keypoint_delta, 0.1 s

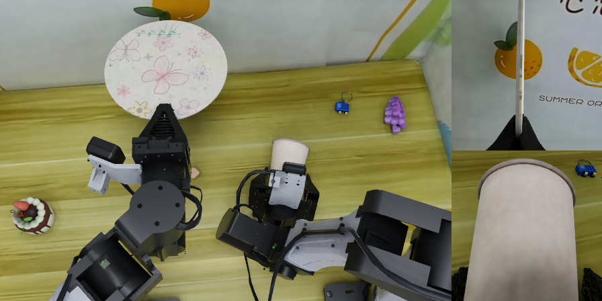R 119 815 264, 22 42 88, 98 -6 -21, 80. L -85 545 271, -5 8 100, 0 -100 8, 3. Camera 834, 0 93 36, 100 0 0

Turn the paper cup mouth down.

R499496500498478510506489503 L500500500500505500500496500
